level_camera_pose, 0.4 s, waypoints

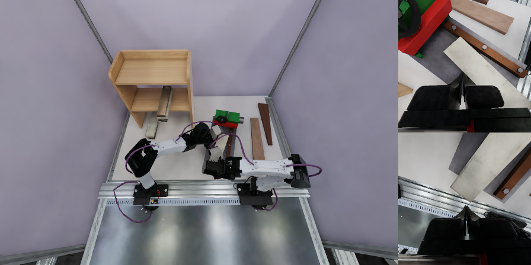R 87 846 257, -17 87 46, 95 2 32, 0. L 88 850 447, 77 54 33, 39 1 -92, 0. Camera 964, -1 85 52, 100 1 0
R522712314483587546595502532000 L522713362577554533539501408000

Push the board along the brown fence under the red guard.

R522712321486587548595497532000 L526712363579553531537499407000
